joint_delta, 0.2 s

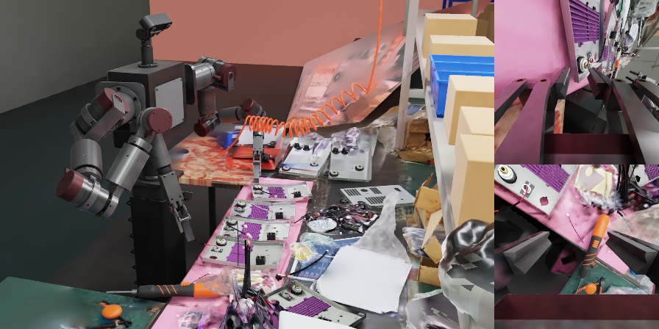R joints 136 -28 -88 -123 83 130 12, 316 -469 141, 31 -1 -95, 62 -75 21, 83. L joints 99 80 -94 -116 -61 73 -34, 276 255 42, 23 -79 -56, 16 -54 83, 31. Camera 937 -1679 855, -32 88 -34, 94 34 0

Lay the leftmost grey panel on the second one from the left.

L502506499515497493521499
